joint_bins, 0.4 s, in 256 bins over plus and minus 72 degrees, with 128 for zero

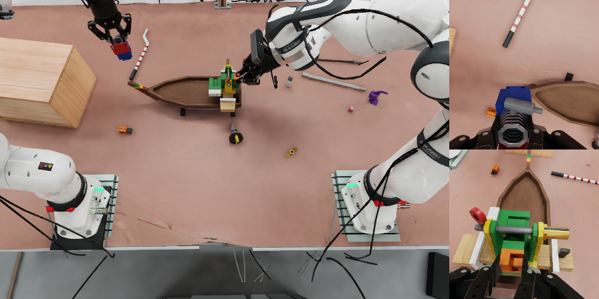R joints 44 12 -2 -129 82 148 -119, 412 -58 170, 1 71 -71, 100 -1 0, 29. L joints -7 -2 -10 -119 -5 108 -30, 468 357 297, -16 -4 -99, 25 -97 -1, 35. Camera -225 8 1027, 37 -1 -93, -2 -100 0

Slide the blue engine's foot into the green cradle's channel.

128 128 128 128 128 128 128 1 123 137 124 135 129 128 124 0
